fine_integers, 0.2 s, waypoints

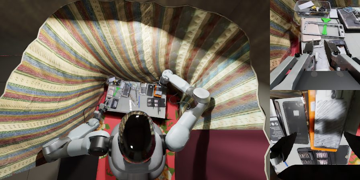R 511 -256 80, -4 11 -99, -22 -97 -10, 92. L 372 307 78, 83 -25 -50, -29 -96 1, 21. Camera 65 4 1335, 32 0 -95, -2 -100 -1
51099,-25602,8019,-30144,3327,812,9155,37175,30680,7819,25700,-3757,14818,2146

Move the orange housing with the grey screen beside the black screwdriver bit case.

51121,-26747,8120,-30140,3424,777,9207,37179,30674,7828,25703,-3759,14814,2232
